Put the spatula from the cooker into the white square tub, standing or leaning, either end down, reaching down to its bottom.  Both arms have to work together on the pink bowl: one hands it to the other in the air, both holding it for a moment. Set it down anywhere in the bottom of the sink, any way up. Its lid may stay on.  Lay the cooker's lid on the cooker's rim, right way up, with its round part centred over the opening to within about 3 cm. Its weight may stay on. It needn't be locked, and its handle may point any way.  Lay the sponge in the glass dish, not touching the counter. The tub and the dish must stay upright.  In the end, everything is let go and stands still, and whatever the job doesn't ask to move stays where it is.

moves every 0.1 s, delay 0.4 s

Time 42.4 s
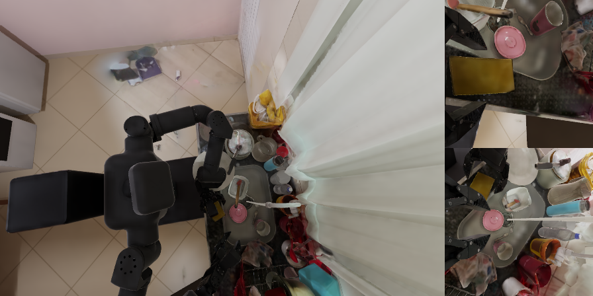C578 R515733191539582542573500432050e428672117 L490782216523584450409500459100e489691322

L499500499500501500460
L499500499500501500460
L500500500500500500460
L500500500500500500474
L500501500501500500487
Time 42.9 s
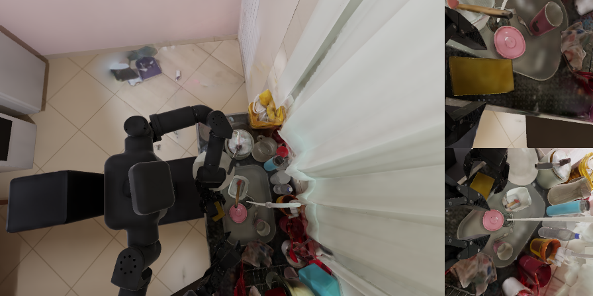C578 R515733191539582542573500432050e428672117 L490782216522584450409500459095e489691322

L500501500501500500489
L500500501500500500489
L500500501500500501489
hold
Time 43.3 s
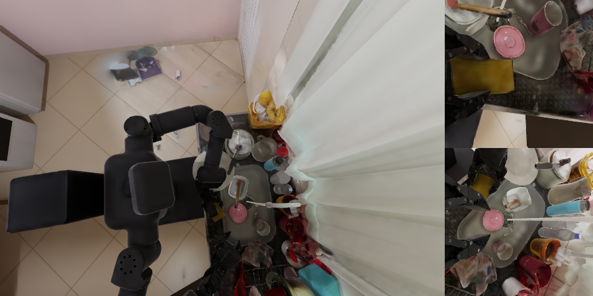C578 R515733191539582542573500432050e428672117 L490782215523584450409500459062e489691322

hold
L499490502
L499479504
L500465505
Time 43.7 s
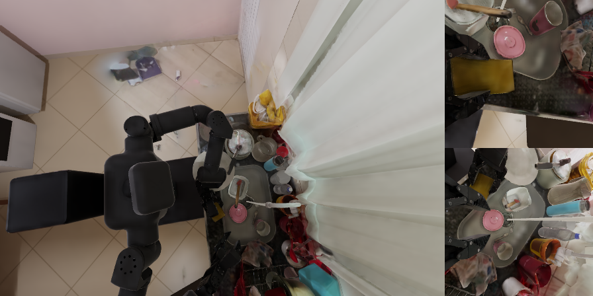C578 R515733191539582542573500432050e428672117 L490782216522584450409500459062e489691322

L501457506
L501454506e499478515
L502454506e498478515
L501471503
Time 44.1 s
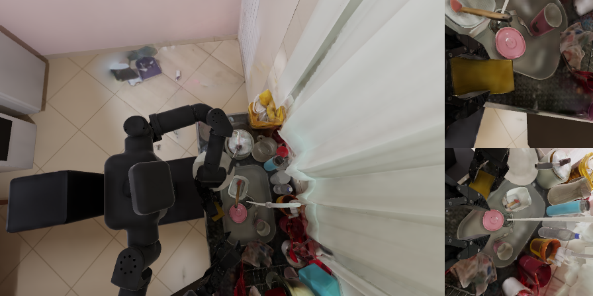C578 R515733191539582542573500432050e428672117 L489776218521585451409499459062e490687324

L502487500
hold
hold
hold
